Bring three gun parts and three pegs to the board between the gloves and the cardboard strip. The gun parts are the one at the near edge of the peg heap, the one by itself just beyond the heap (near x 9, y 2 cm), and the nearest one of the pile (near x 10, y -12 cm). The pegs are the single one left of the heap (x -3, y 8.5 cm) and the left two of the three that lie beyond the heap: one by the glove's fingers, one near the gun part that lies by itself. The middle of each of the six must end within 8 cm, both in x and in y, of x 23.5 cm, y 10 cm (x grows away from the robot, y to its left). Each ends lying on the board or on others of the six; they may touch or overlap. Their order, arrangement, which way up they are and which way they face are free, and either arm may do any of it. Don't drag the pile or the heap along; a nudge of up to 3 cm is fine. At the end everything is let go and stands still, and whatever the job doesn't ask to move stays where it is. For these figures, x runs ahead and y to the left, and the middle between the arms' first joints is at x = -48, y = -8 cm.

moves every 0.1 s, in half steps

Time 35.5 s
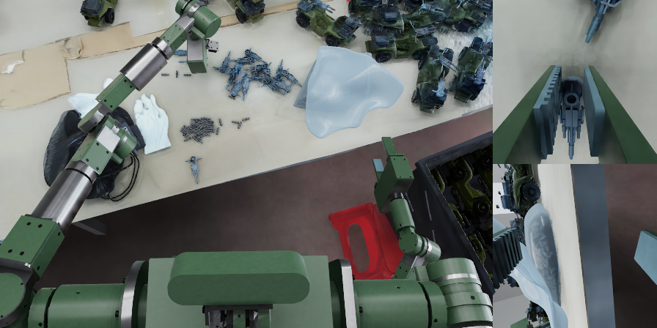C572 R596769349498537593498593463086e573768206 L470766416505599512504512401016e421703338

L497522499
L498510501
L500502500
hold
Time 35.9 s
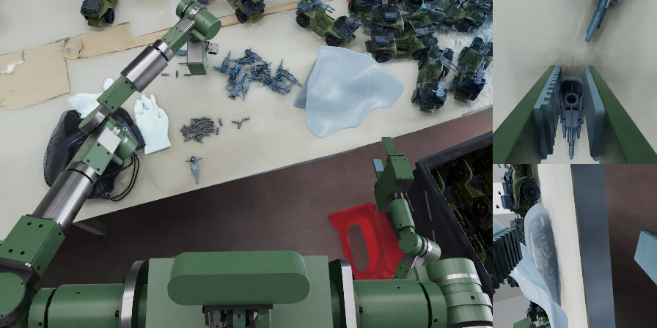C572 R596769349498537593498593463086e573768206 L469769416505599512503512401016e421704337

hold
hold
L500500500500502500519
L500500500500502500519
L500478500500500500511
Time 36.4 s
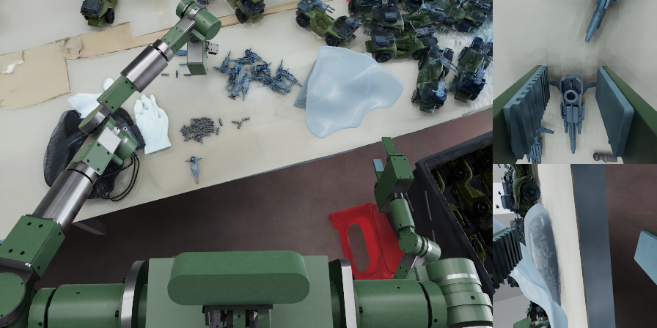C572 R596769349498537593498593463086e573768206 L469769416505599512502512401034e420704338

L500458500
L499436465501514502500
L497420431500528504500
L491452399498538505500
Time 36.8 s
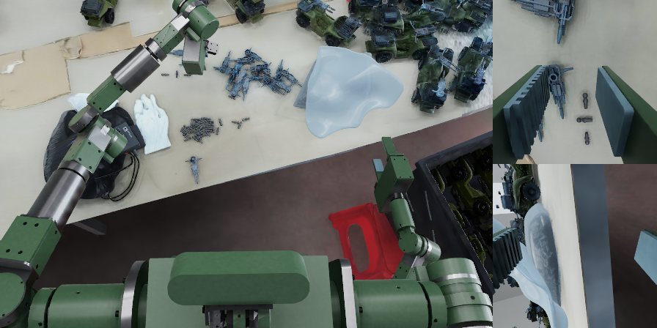C572 R596769349498537593498593463086e573768206 L470754405505599512488512402034e414706338

L493488374498546505500e448582477
L493502365497554508500e459582473
L495506364495558509500
L493504365496560506500
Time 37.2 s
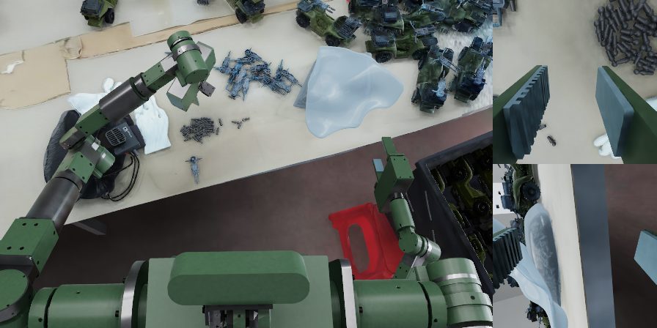C572 R596769349498537593498593463086e573768206 L469754377503600508448509415034e404720333

L492504365496562506500
L494502366494564507500
L494500366495562504500
L494508375495558502500
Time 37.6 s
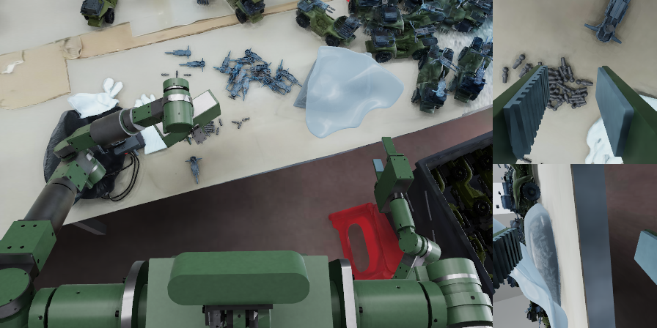C572 R596769349498537593498593463086e573768206 L467754348502600503415504448034e399727330

L494516386495554504500e481512493
L497528425497546503500e481508493
L498540461496540502500
L500534485496524502500
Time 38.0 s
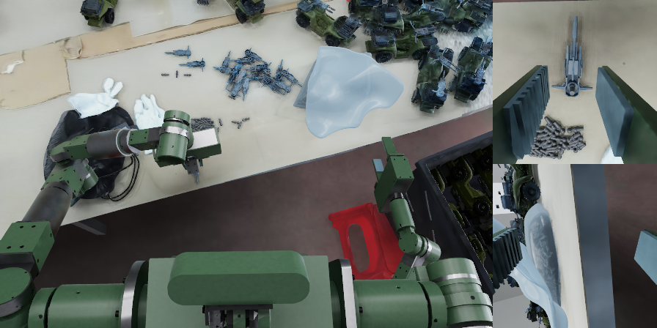C572 R596769349498537593498593463086e573768206 L467761333500600500403500477034e396730328

L499522498498510501500
L500510500e502516490
Le506512493
hold
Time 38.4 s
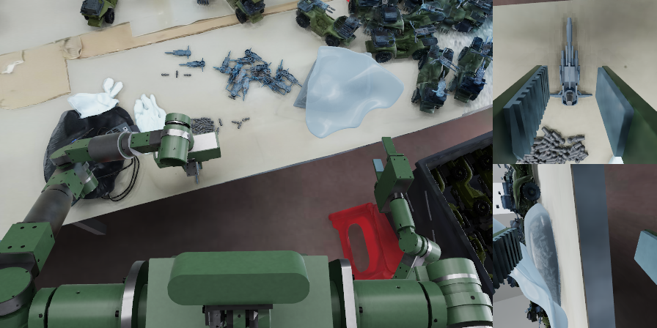C572 R596769349498537593498593463086e573768206 L466763333500600500402500480034e395732327

hold
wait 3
L501512502
L501526502
L501532502
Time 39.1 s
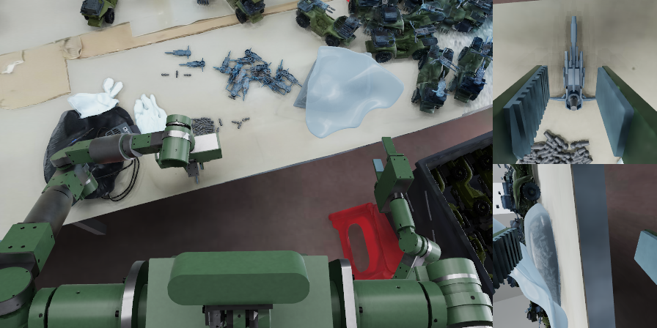C572 R596769349498537593498593463086e573768206 L467766334500600500402500481034e395734325

L502536499e506538475
L500526500e513540475
L501518497
L501508497
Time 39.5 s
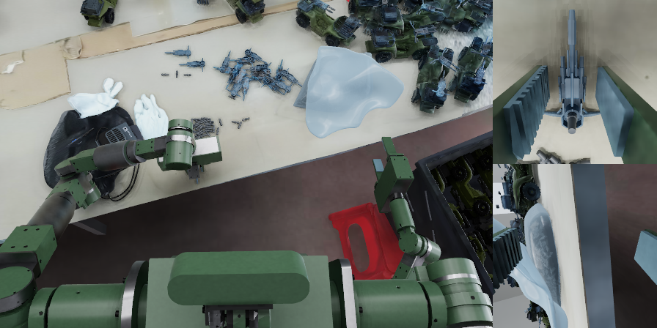C572 R596769349498537593498593463086e573768206 L466771334500600500402500481034e396739322

hold
hold
hold
L500500500500500500466
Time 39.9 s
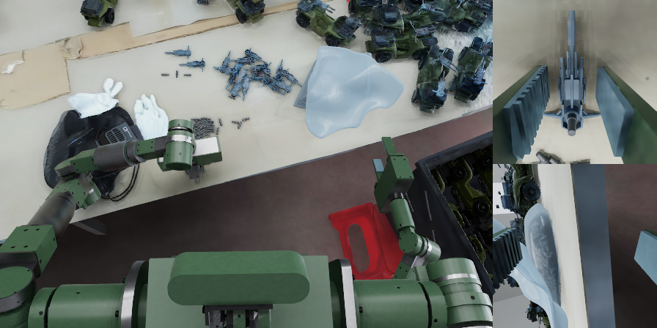C572 R596769349498537593498593463086e573768206 L466771334500600500402500480026e396739322

L500500500500500500466
L498500501500500500482
L500500500500500500485
L500500500500500500485
L501500502500500500485
L500480500
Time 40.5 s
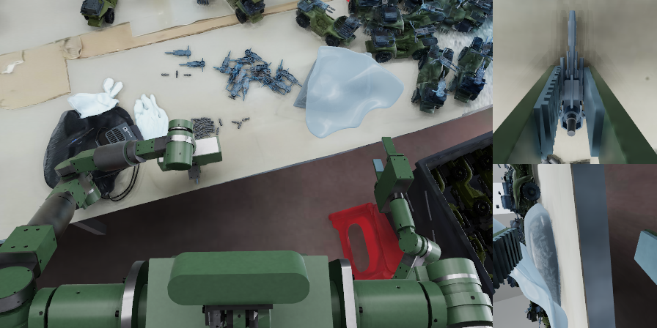C572 R596769349498537593498593463086e573768206 L466771333500600499402500481016e396739322

L500458500
L491434528500488500490
L481418555500476500490
L469448591502466499490
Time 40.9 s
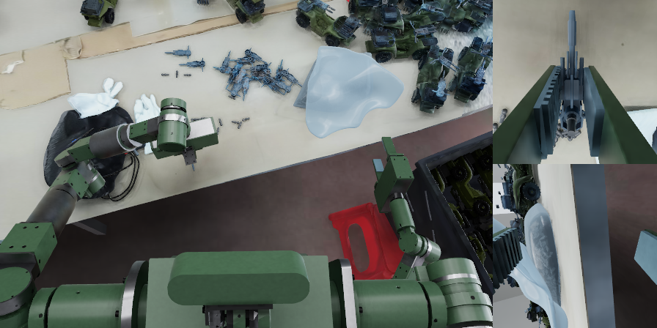C572 R596769349498537593498593463086e573768206 L464758342500600500405500469016e397732327

L459484618502460499490e454444525
L453498623500454500490e453444523
L451496623501450502490
L452496625500446500490
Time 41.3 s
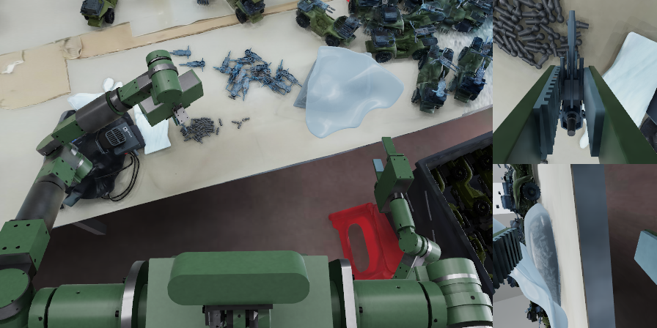C572 R596769349498537593498593463086e573768206 L454757368500600499422500438016e391722331

L453500623502444499490
L453500623500442500490
L454500622500442500490
L457498623502446499490
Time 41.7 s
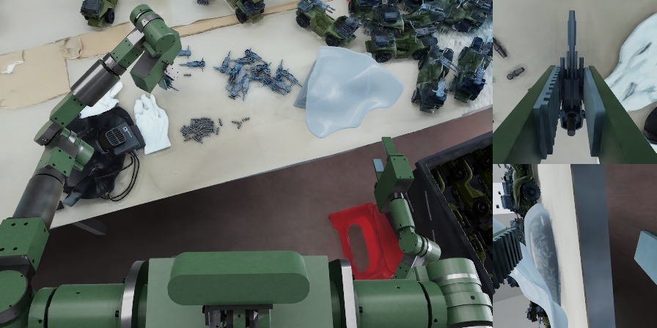C572 R596769349498537593498593463086e573768206 L443757395500600500456500410016e394713335

L455498624500448500490
L463524602500452500490
L473548580502456499490
L488556541500464500490
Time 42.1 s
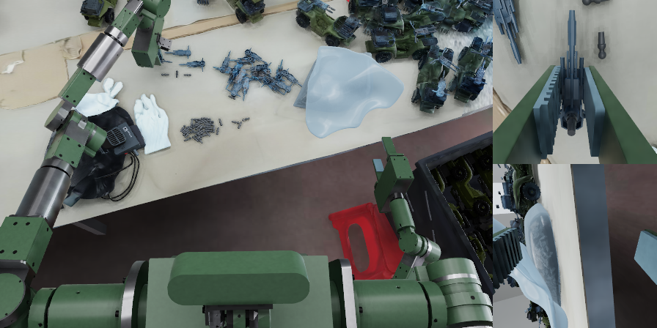C572 R596769349498537593498593463086e573768206 L436764415500600500490500400016e403703339

L497552508500470500490
L501536502500484500490
L500524500500494500490e514516496
L500510500e509514496
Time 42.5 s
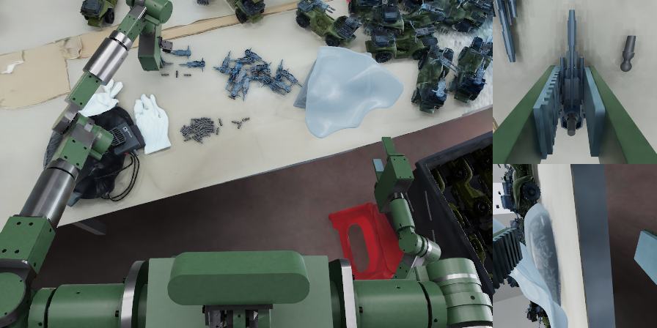C572 R596769349498537593498593463086e573768206 L436771416500600501502501400016e406706338

L502504499
hold
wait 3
L500500500500500500521
L500498500500500500521
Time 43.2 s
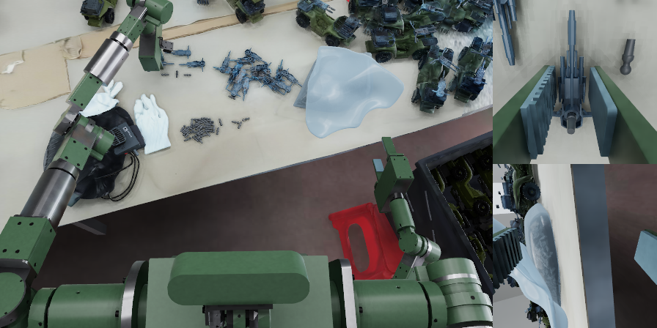C572 R596769349498537593498593463086e573768206 L436771416500600501502501400030e406706338

L500478500500500500512
L500456500
L507414497
L513382494
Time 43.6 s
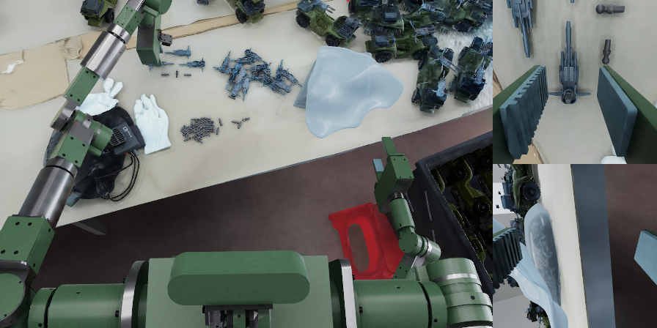C572 R596769349498537593498593463086e573768206 L437758415500600501502501400036e406701339

L525380493
L536386488e534446507
L530420489e532464503
L520450495
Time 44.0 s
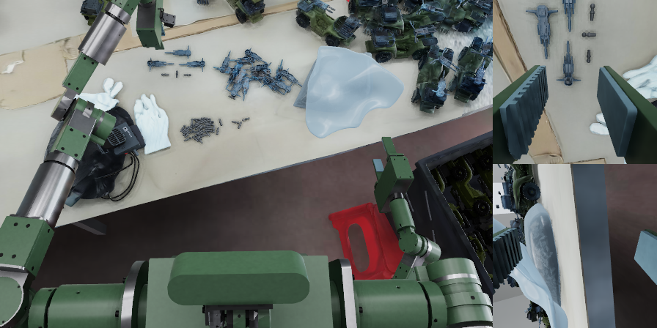C572 R596769349498537593498593463086e573768206 L443737413500600501501501400036e410692341

L509478496
L502494499
hold
hold
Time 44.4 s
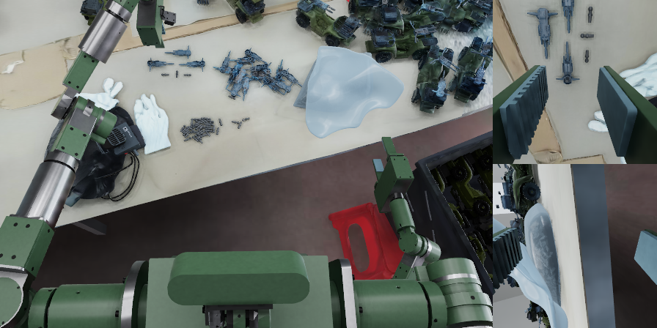C572 R596769349498537593498593463086e573768206 L444736413500600502502502400036e411691341

hold
hold
hold
hold
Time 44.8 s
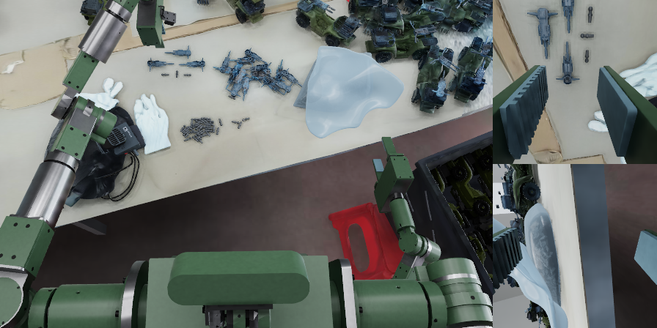C572 R596769349498537593498593463086e573768206 L444736413500600502502502400036e411691341

hold
hold
hold
hold
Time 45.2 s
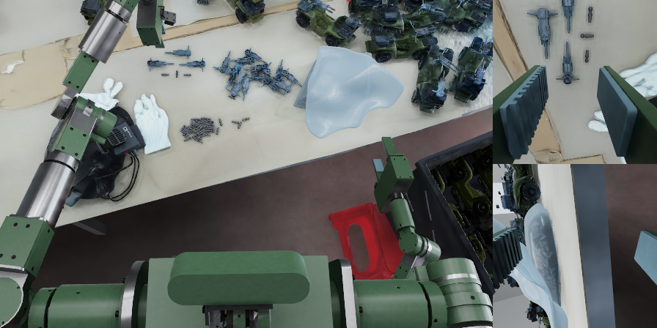C572 R596769349498537593498593463086e573768206 L444736413500600502502502400036e411691341

hold
hold
hold
hold
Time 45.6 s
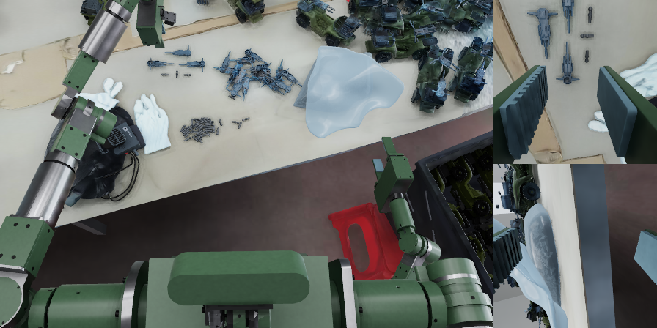C572 R596769349498537593498593463086e573768206 L444736413500600502502502400036e411691341

done
